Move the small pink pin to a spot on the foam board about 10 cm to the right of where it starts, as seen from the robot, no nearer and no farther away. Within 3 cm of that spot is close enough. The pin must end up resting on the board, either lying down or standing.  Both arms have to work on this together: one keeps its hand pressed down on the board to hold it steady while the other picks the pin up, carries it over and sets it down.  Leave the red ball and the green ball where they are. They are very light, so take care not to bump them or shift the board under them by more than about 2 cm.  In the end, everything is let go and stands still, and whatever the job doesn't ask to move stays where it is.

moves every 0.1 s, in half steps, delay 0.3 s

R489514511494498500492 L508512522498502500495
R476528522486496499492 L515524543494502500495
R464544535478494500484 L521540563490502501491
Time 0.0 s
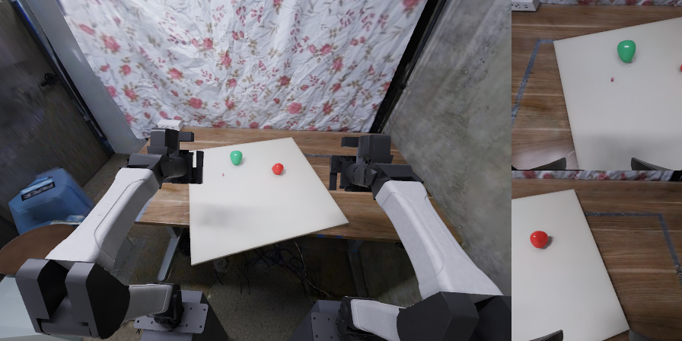C543 R571621361500566575600498502074 L442625371502569573600500497074

R461564537472494500487 L525558570484504501494
R464570535470496498494 L525562572484504503500
R478552522478500500505 L518544551488502503500
R478548524478500498484 L520544551490502503493
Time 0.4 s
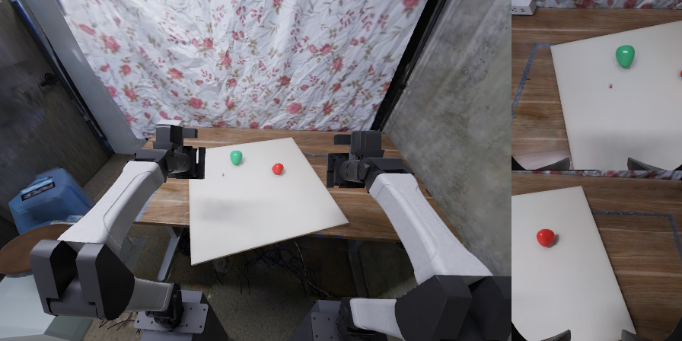C543 R566624366496571570600499507046 L444628380503570571600500495058

R476552526476500498486 L520544559490502503493
R466564535474496498500 L525556572486502503500
R476558522476498498500 L518554549486502503500
R477558518476498498484 L517556547486502503492
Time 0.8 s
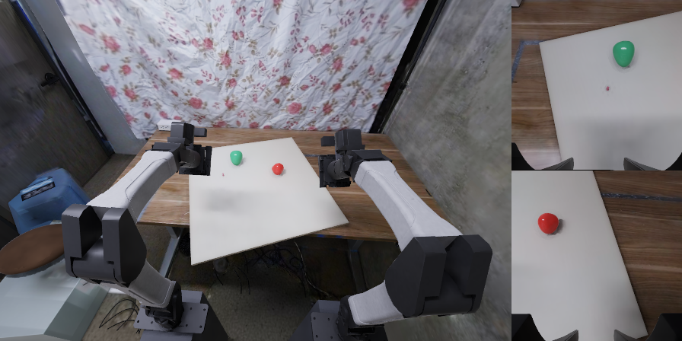C543 R561630371494578562599499511033 L447633390504572569600501493051

R476558524476498498485 L520552555488502503492
R470568530474496498500 L525560568488504503500
R477562518476498498500 L519560545486502503500
R479566514476498498484 L517566543486502503491
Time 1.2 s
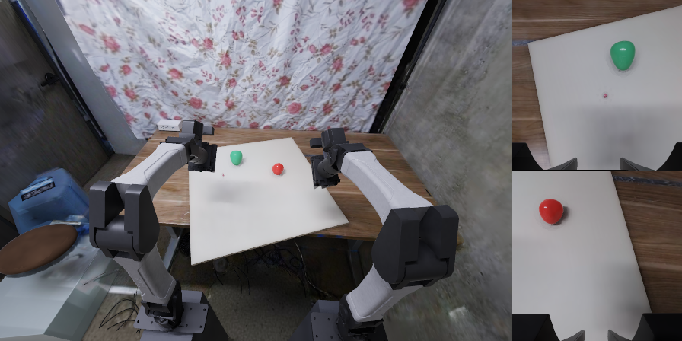C543 R557637376492584553599500514019 L450639399505575565600501492044

R477566518476496500485 L520564551486504503491
R474574524474496500500 L523572563484504503500
R479568512476496500505 L519568541484504503500
R480568505476496500491 L516572533484504503495
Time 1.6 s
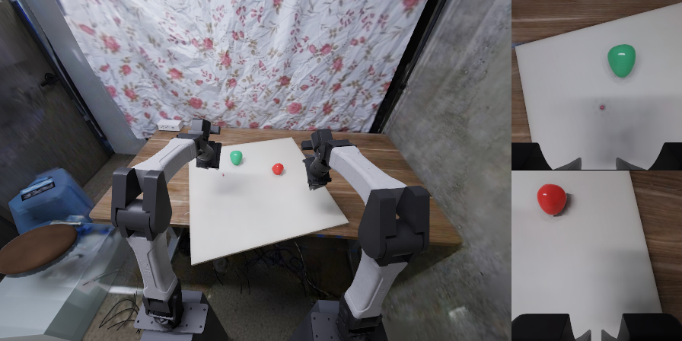C543 R554645380492589544599501516003 L453645409505577563600501491036

R482560505478494500491 L516566529484504501495
R482560507478494502500 L517564535486504501500
R482562501478494502500 L516568525486504501500
R486552497482494501500 L513562515486504503500
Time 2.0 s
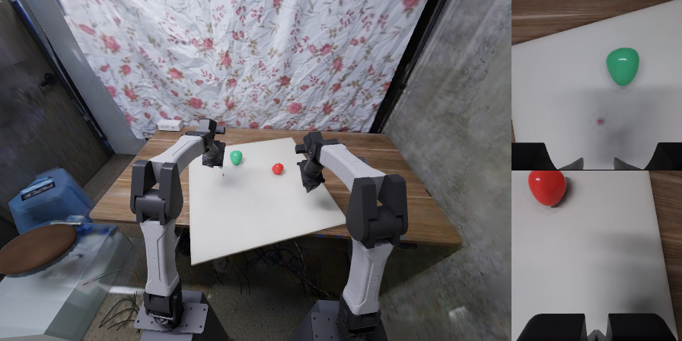C543 R552653384493593535598501518000 L455651417505580560599501490031

R486546497484494501500 L513556509488506503500
R488542495486494501500 L513552507488506503500
R490542495486494501500 L510552505488506503500
R491542493484494501500 L510554503488506503500
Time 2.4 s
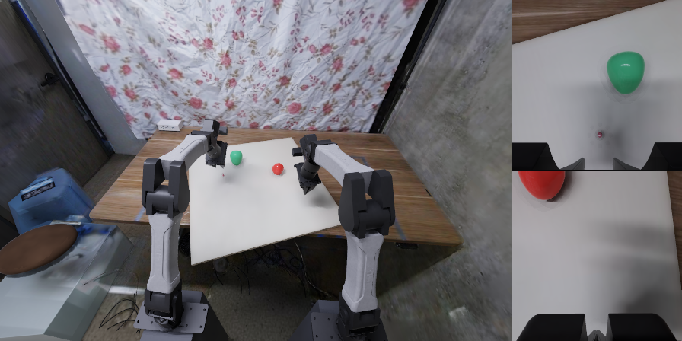C543 R551658385492595529598502518000 L456656421505582557599501490032

R491542493484494501500 L510554501488506503500
R491542493486494501500 L510554501488506501500
R491542493486496501500 L510554501488506501500
R493536490486496501500 L510550497488506501500
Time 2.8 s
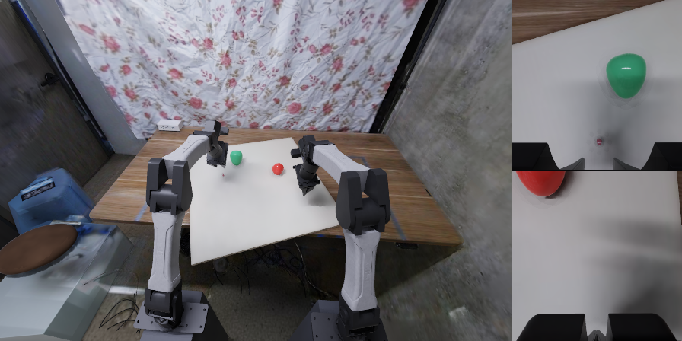C543 R551661386492596526598503520000 L456658423505582557599501489032

R493532490488496501500 L510546493488506501500
R493528490490496501500 L509542491488506501500
R493526490490496501500 L509540491490506501500
R493526490490496501500 L509540491490506501500
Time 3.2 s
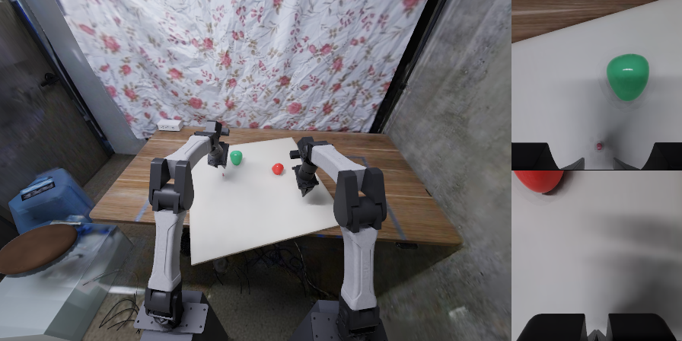C543 R550663386491597524598504520000 L456660425505583556599501489032

R493526490490498501500 L509542491490506501500
R493528488490498501500 L509542491490506501500
R493528488490498501500 L509542491490506501500
R493530488490498501500 L509542491490506501500
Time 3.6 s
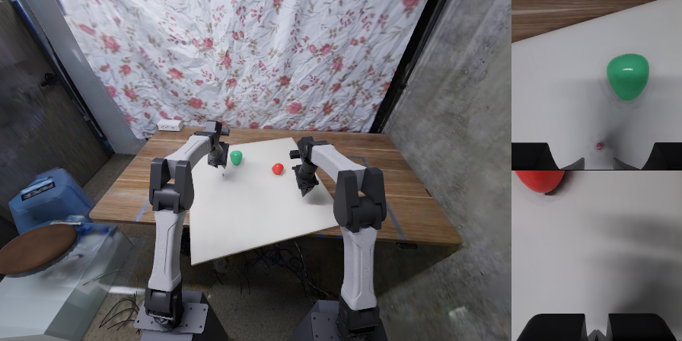C543 R550662386491597524598504520000 L456660425505583556599501489032

R493530488490498501500 L509542491490506501500
R493530488490498501500 L509538491490506501500
R493530488490498501500 L507528491492504501500
R493530488490498501500 L504514494
R495526488490498499500 L502504496
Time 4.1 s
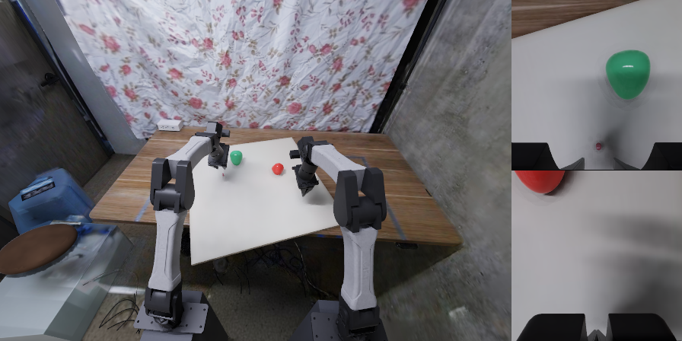C543 R550662386491597524598504520000 L457663424505584554599501488032

R495518490492498501500 L500502496
R497508492 L500502496
L500502496
L500502496
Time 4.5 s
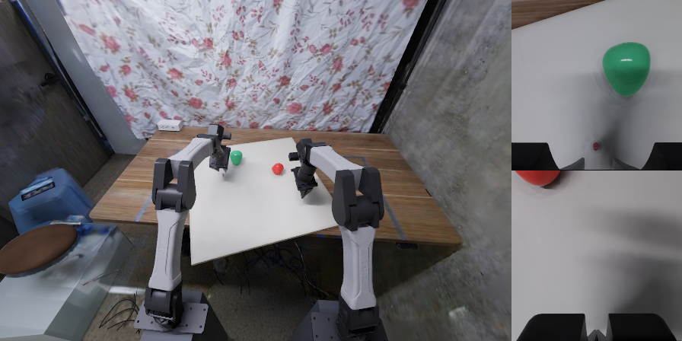C543 R550666385491597521598505521000 L457665424506585553599501487032

hold
hold
R502510498
R502522498
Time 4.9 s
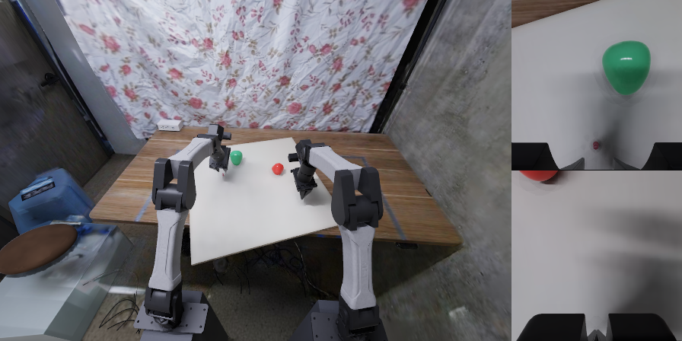C543 R549666385491597520598505521000 L457665424506585552599501487032

R502530498
R502540494
R503546488
R503548486494500498500
R503540486
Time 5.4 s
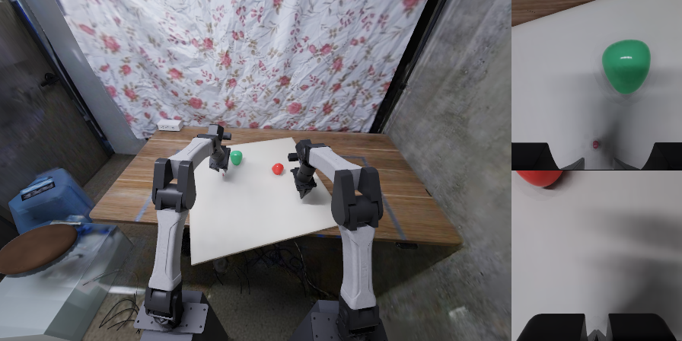C543 R549667387490597522598505521000 L457665423506585552599501487032

R503536488
R503536488
R503532488
R503528486494500498500
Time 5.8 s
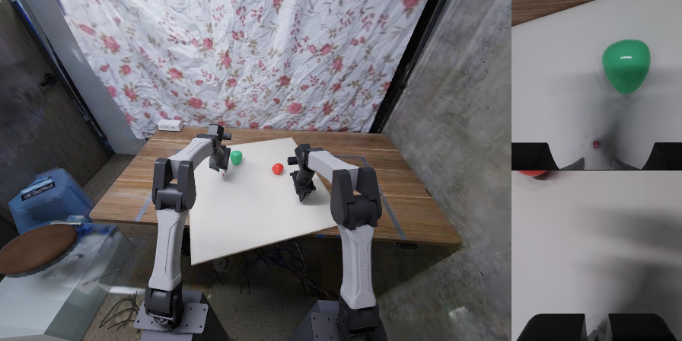C543 R549671386490597522598505521000 L457665423506585552599501487032

R503528486494500498500
R503528486494500498500
R503530486494500498500
R503532486494500498500
R503532486494500498500
R503532486494500498500
R503532486494500498500
R503532486494500498500
R503532486494500498500
R503532486494500498500
R503532486494500498500 L499514508500496500500
R503532486494500498500 L497528514502494500500
R503532486494500498500 L497528512500494500500
R503532486494500498500 L495530510500492500500
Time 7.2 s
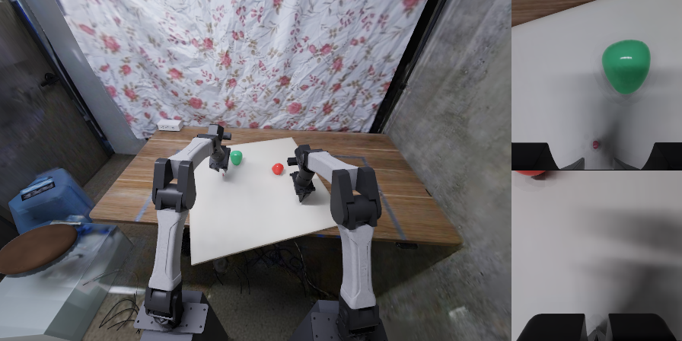C543 R549672387490597522598505521000 L457665424506585552599501487032

R503532486494500498500 L495528508500490500500
R503530486494500498500 L495524510502490500500
R503530486494500498500 L494520506500490500500
R503530486494500498500 L492522505498490502500
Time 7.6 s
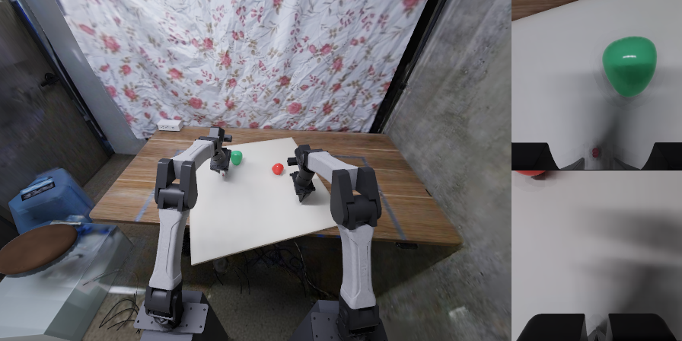C543 R549672387490597522598505521000 L458669425506585552599501487032

R503530486494500498500 L492522503498490502500
R503530486494500498500 L492520505500492502500
R503530486494500498500 L492514505500492502500
R503530486494500498500 L492512505500492502500
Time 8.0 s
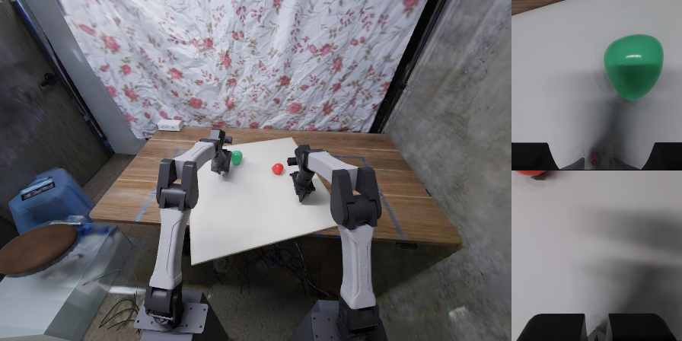C543 R549672387490597522598505521000 L458673426506586551599500489032

R503530486494500498500 L492512503500492502500
R503530486494500498500 L492508503502492502500
R503528486494500498500 L492508503500492502500
R503526486494500498500 L492508503500492502500
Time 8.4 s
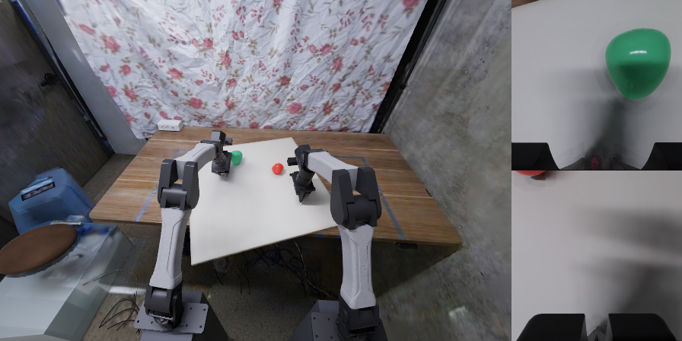C543 R549672387490597522598505521000 L458674426505586551599500489032

R503524486494500498500 L492508501500494502500
R503522486494500498500 L492508501500494502500
R503520486 L492508501500494502500
R503520486 L492508501500494502500
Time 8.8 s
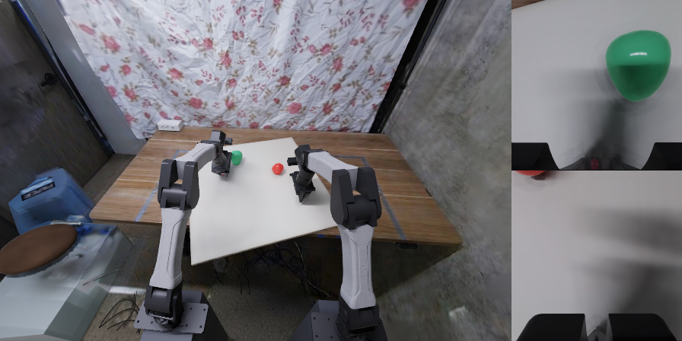C543 R549672387490597522598505521000 L458674426505586552599500489032

R503518486 L492508501500494502500
R503518486 L492508501500494502500
R503516486 L492508499498494502500
R503516486 L494508494
R503514486 L496508494
R503514486 L496508494
R503514486 L496508494
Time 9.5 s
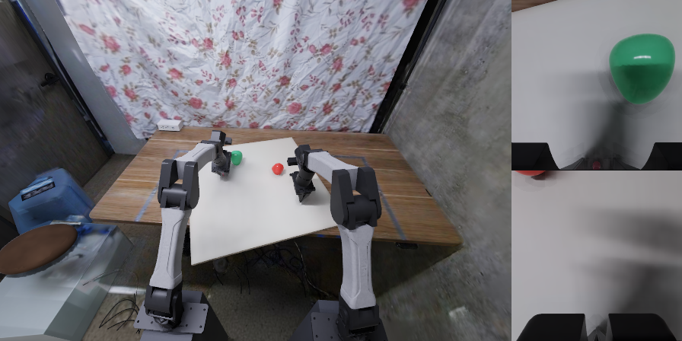C543 R549672387490597522598505521000 L458674427504585552600500492032

R503512486 L496508494
R503512486 L496508494
R503512486 L496508494
R503510486 L496508494
R503510486 L498508494
R503510488 L498508494
R503510488 L498508496
R503510488 L498508496
R503510488 L496508496
R503510488 L496508496
R503512488 L498508496498500502495
R503512488 L498508496498500502495
R503512486 L498508496498500502495
R503512486 L498508494498500502490
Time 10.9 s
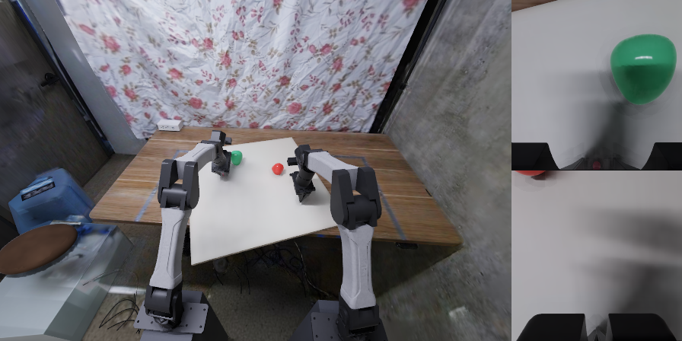C543 R549672387490597522598505521000 L457674427504585553600500492032

R503512486 L498508494498502502490
R503512486 L496508494498502502490
R503512486 L492508495498502502494
R503514486 L498508494498502500493
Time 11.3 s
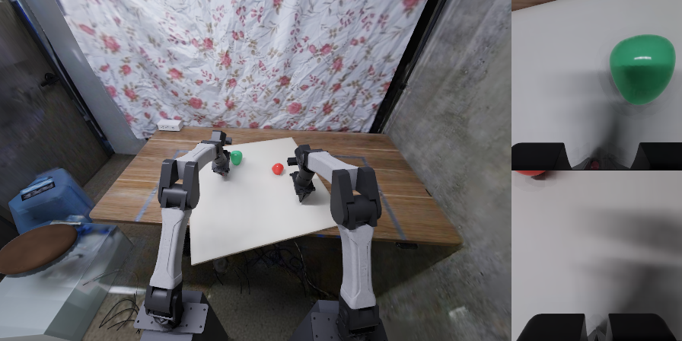C543 R549672387490597522598505521000 L459674427503585553600501492011

R503514486 L492508495498502500495
R503514486 L492508495498502500495
R503516486 L492508495498502500495
R503516486 L502470502504502500505
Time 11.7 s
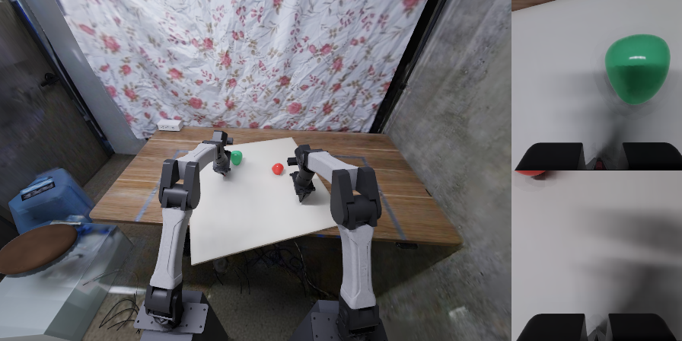C543 R549672387490597522598505521000 L459674427503585553600501492005

R503516486 L511434507512504497500
R503516486 L535410507518508495500
R503518486 L561388508522514494500
R503518486 L583386506522518494500
R503518486 L605388506522522494500
R503518486 L593392511524520494500
R503518486 L575414513520516495500
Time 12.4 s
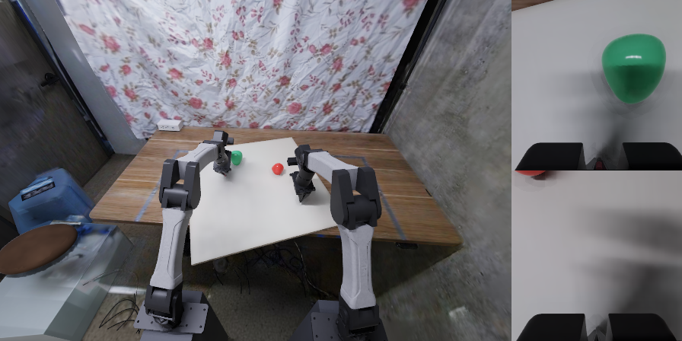C543 R549672387490597522598505521000 L462673426505585552599501490005

R503518486 L557434510514512495500
R503520486 L549444512512510495500
R503520486 L543456513512510495500
R503520486 L543472507508510495500
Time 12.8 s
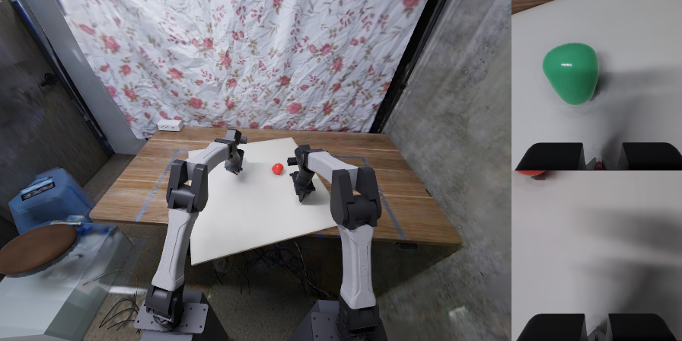C543 R549672387490597522598505521000 L475669425510584554598501481005

R503522486 L536484505504508498500
R503522486 L531490506504508498500
R503522486 L525490508504506498500
R503522486 L523488506504506498500
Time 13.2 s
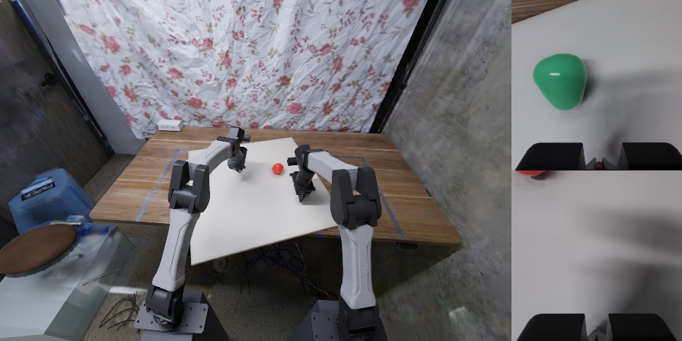C543 R549672387490597522598505521000 L479668426511583554598501479005

R503524486494500498500 L523488508504506498500
R503524486494500498500 L525486508504506498500
R503524486494500498500 L523478508506506498500
R503526486494500498500 L523470510508506495500
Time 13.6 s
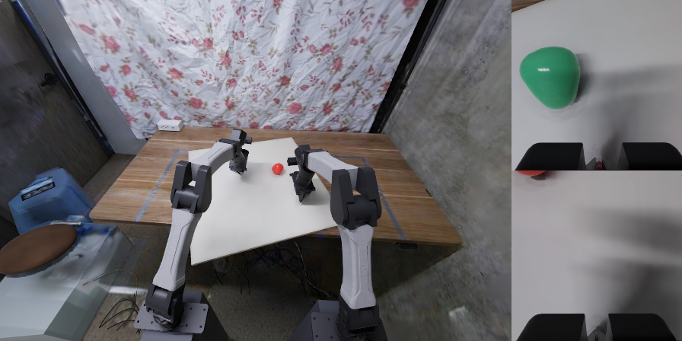C543 R549672387490597522598505521000 L479671425511584553598501479005

R503526486494500498500 L521466511508506495500
R503526486494500498500 L521466511508506495500
R503528486494500498500 L521466511508506495500
R503528486494500498500 L521466511508506495500
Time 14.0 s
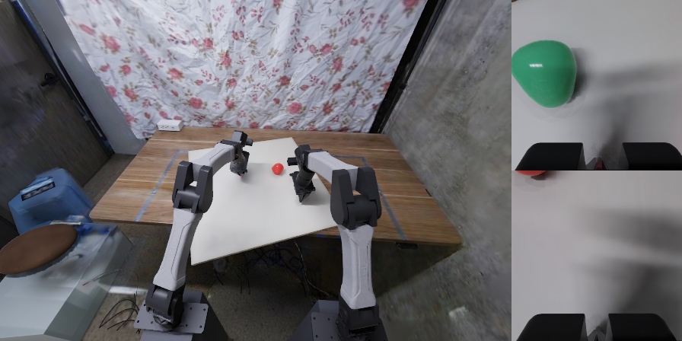C543 R549672387490597522598505521000 L480673425511585551598501478005

R503528486494500498500 L521466511510506495500
R503528486494500498500 L519470509508504495500
R503530486494500498500 L514478505506504498500
R503530486494500498500 L510478505506504498500
R503530486494500498500 L509478507506502498500
R503532486494500498500 L508478505506502498500
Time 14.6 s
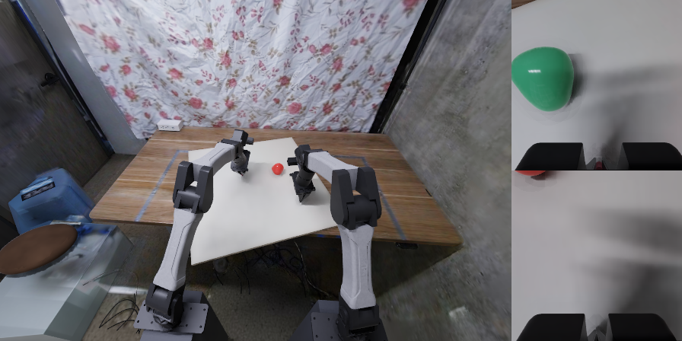C543 R549672387490597522598505521000 L481671425511584553597501477005

R503532486494500498500 L509478507506502498500
R503532486494500498500 L508478505506504498500
R503532486494500498500 L508478505506504498500
R503532486494500498500 L508478505506504498500
R503532486494500498500 L508478505506502498500
R503532486494500498500 L508478505506502498500
R503532486494500498500 L508478505506502498500
R503532486494500498500 L508478505506502498500
R503532486494500498500 L508478505506502498500
R503532486494500498500 L508478505504502498500
R503532486494500498500 L506480504
R503532486494500498500 L504480506
R503532486494500498500 L502490500
R503532486494500498500 L500492500
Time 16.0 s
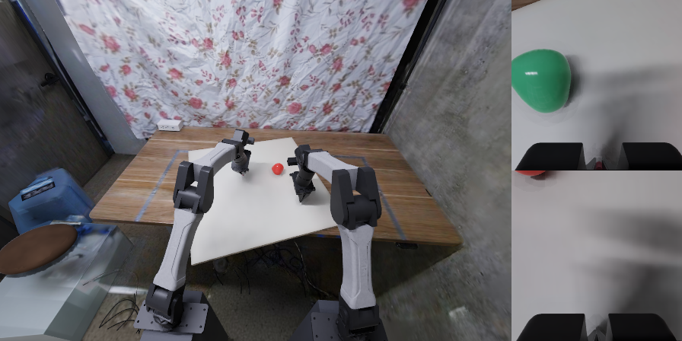C543 R549672387490597522598505521000 L482670426512583554597501477005

R503532486494500498500 L500494498
R503532486494500498500 L500500498
R503532486494500498500 L500506498
R503532486494500498500 L500514496498500500500
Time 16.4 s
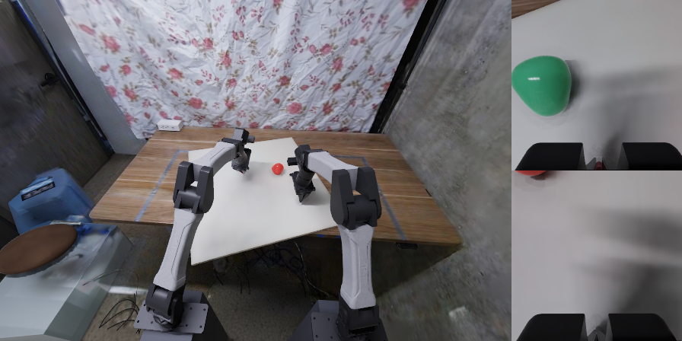C543 R549672387490597522598505521000 L482669427512583555597501477005

R503530486494500498500 L498518494496500502500
R503530486494500498500 L497526490492500503500
R503530486494500498500 L497532490492500503500
R503530486494500498500 L497534490492500503500
R503532486494500498500 L497538490490500503500
R503532486494500498500 L497544488490500503500
R503532486494500498500 L497544488490500503500
R503532486494500498500 L497544488490500503500
R503530486494500498500 L497548488488500503500
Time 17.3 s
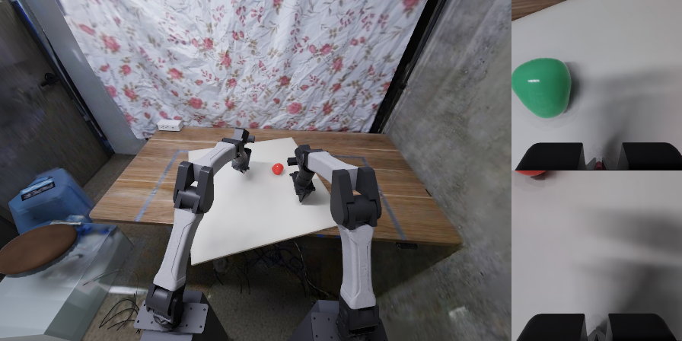C543 R549672387490597522598505522000 L482670427512583555597501477005

R503530486494500498500 L497548488488500503500
R503530486494500498500 L497550488488500503500
R503532486494500498500 L497542488490500503500
R503530486494500498500 L497534490492500503500
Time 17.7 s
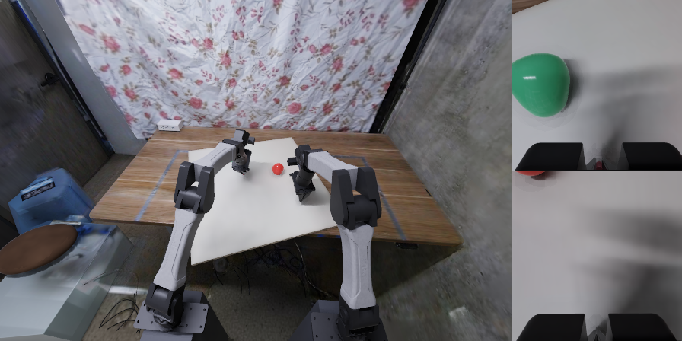C543 R549672387490597522598505522000 L482673426512584553597501477005

R503532486494500498500 L500500500500500500500
R503532486494500498500
R503532486494500498500
R503530486494500498500
R503532486494500498500 L500502500500500500528
R503532486494500498500 L500502500500500500528
R503530486494500498500 L502502498500500500519
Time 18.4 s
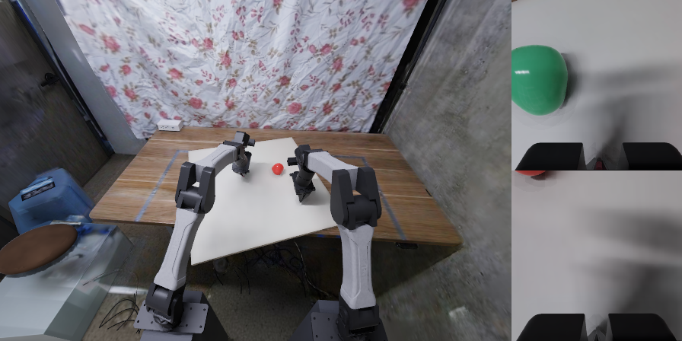C543 R549672387490597522598505522000 L482674426512584552597501477005

R503530486494500498500
R503530486494500498500
R503532486494500498500 L502502498
R503532486494500498500 L498474494500500498508
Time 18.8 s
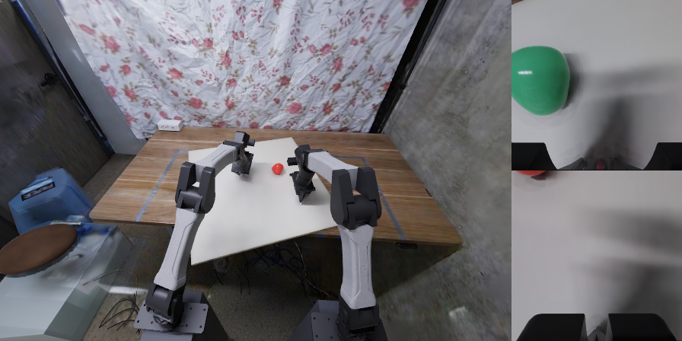C543 R549672387490597522598505522000 L482674427511584553597502477034

R503532486494500498500 L495444492502498498508
R505494484502500500500 L489408485506496498515
R505456484510500501500 L487374481512496495510
R508420475518500501515 L478350474518494493516
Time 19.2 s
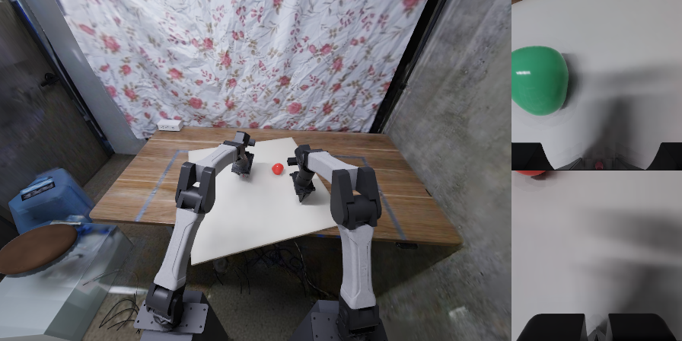C543 R549672387490597522598505522000 L481674425510585551597502477043

R510386473524500502515 L469346460520494493510
R516362469532500504540 L456372441514494495516
R521362460532500504532 L449404430508492497509
R525396454526500502540 L449436438504492498505
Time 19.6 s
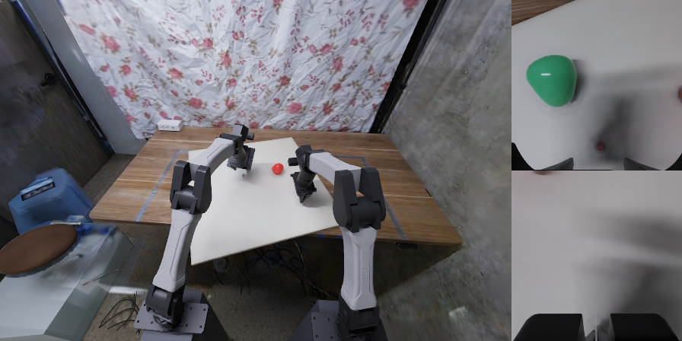C543 R550666384490596526597505522018 L480656422512582556597502477065

R525430454518500503525 L450454447504492498500
R524466466510502501514 L462472469504492498500
R519484483506502500500 L472486480
R513490491 L481492489
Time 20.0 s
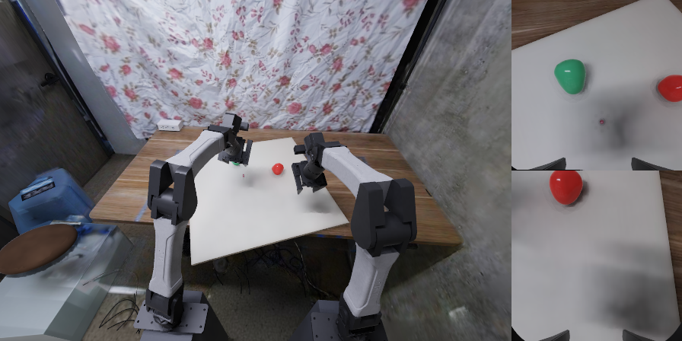C543 R551648378487591540597503524073 L476643412512579560598501478074

R512490493 L481496489
R512490493 L481492491
R512490493 L481492491
R512490493 L481490491
